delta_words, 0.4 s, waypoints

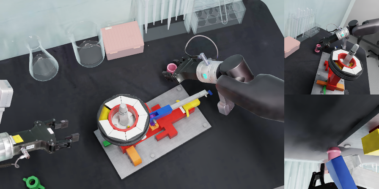R 88 1038 584, -54 71 46, -64 0 -76, 42. L -173 899 341, 80 45 40, 57 -35 -75, 46. Camera 1089, 0 90 44, 100 0 0

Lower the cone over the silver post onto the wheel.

R left 3 down 4 away 2 tipaway 0 close 42 L right 0 tipaway 0 close 1
